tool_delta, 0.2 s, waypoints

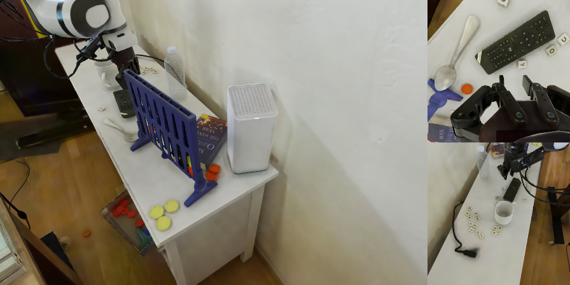R -276 482 765, 9 100 0, 10 -1 99, 40. Camera 556, -2 69 72, 100 3 0

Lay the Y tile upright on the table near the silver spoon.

R503520498501508492504
